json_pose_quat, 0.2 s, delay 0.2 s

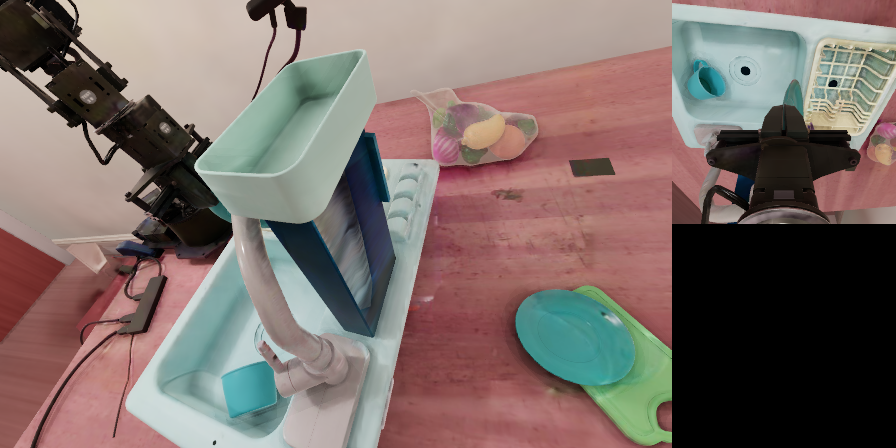R 221 -140 224, 20 1 -98, 10 99 3, 4. Camera 440 -325 378, -32 62 -72, 94 15 -29
{"arm": {"position": [0.221, -0.140, 0.224], "rotation": [0.098, 0.054, 0.994, 0.011], "gripper": 0.004}}

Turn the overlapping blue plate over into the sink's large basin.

{"arm": {"position": [0.208, -0.176, 0.179], "rotation": [0.073, 0.144, 0.976, 0.149], "gripper": 0.000}}
